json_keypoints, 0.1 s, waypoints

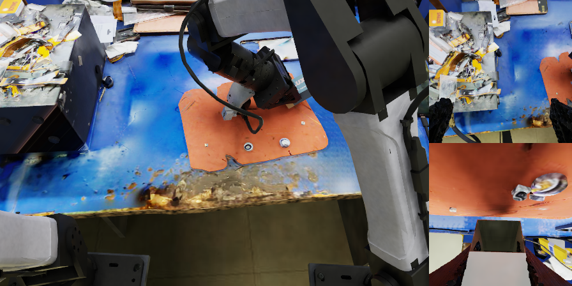R 353 -111 49, 22 -70 -68, 95 31 -1, 37. L 275 273 318, 49 -1 -87, 0 -100 1, 94. Camera -82 -3 545, 53 6 -85, 6 -100 -3
{"right": {"points": [326.7, -27.0, 130.3, 325.9, -119.8, 49.1, 380.2, -102.2, 48.5]}, "left": {"points": [215.8, 274.5, 422.2, 275.4, 216.5, 318.7, 274.9, 330.5, 317.2]}}

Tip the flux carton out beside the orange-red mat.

{"right": {"points": [327.3, -52.0, 186.2, 328.4, -119.7, 83.5, 381.5, -108.3, 91.2]}, "left": {"points": [215.7, 274.5, 422.3, 275.3, 216.5, 318.7, 274.8, 330.4, 317.3]}}
